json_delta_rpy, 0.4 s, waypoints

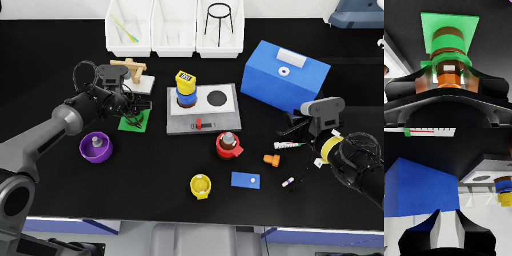R 340 -208 137, 82 31 -48, -30 95 9, 22. L 402 233 79, 52 0 -85, 1 100 1, 45. Camera -9 4 697, 48 6 -87, 4 -100 -4

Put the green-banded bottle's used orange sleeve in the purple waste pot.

{"right": {"position": {"x": 0.0, "y": -0.2, "z": 0.1}, "rotation": {"roll": 0.0, "pitch": 0.0, "yaw": -0.1}}, "left": {"position": {"x": -13.0, "y": 2.5, "z": 68.3}, "rotation": {"roll": 0.3, "pitch": 10.1, "yaw": -4.3}, "grip": 0.54}}
